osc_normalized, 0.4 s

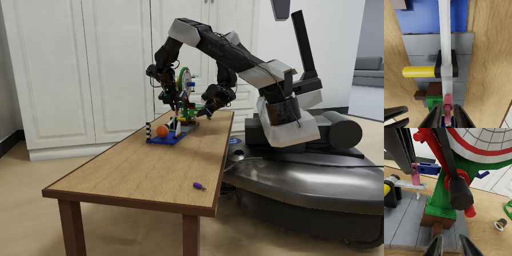R 287 -62 376, 78 -33 -54, -13 -92 38, 21. L 382 0 407, -5 -50 -86, 99 -10 0, 15. Camera 76 1048 600, 21 -95 -25, -98 -21 0

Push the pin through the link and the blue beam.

[-0.087, -0.230, -0.012, 0.165, -0.031, -0.400, 0.56, -0.010, 0.066, 0.091, 0.002, 0.005, -0.002, 0.73]
